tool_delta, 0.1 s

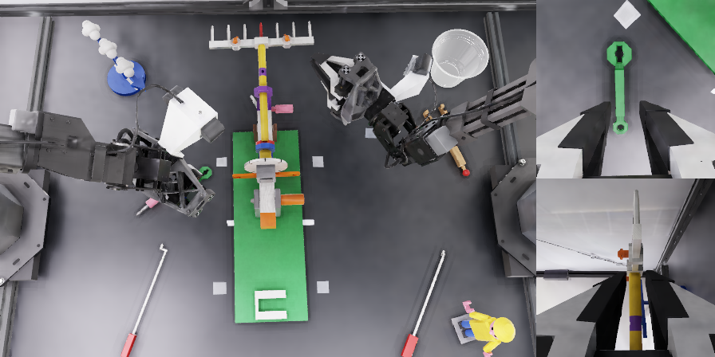R 69 687 399, -66 1 75, 2 100 0, 14. L -143 724 218, 20 95 23, 74 0 -67, 20. Camera 800, -1 96 29, 100 1 0

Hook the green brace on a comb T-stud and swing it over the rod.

R500500500500500500501 L486495509499496499501
